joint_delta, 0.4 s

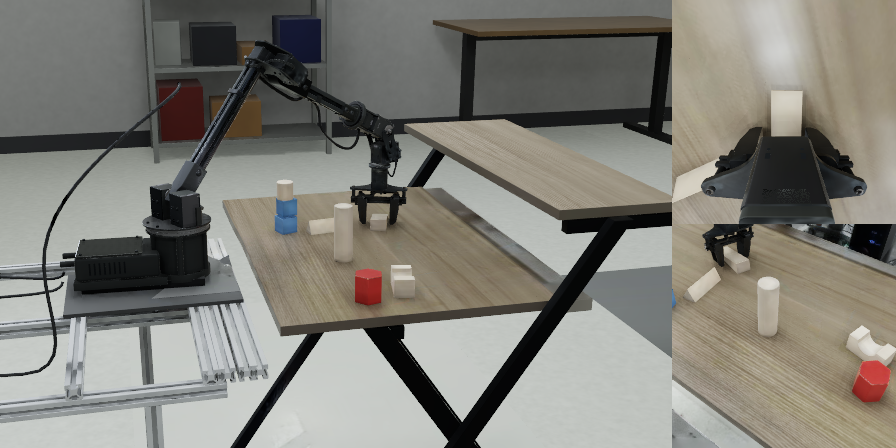R joints 29 39 -12 2 63 -45, 361 211 14, 0 0 -100, 96 -27 0, 46. Camera -15 -1299 494, 18 93 -30, 98 -19 0

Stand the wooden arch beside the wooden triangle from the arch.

R470414525501558460510
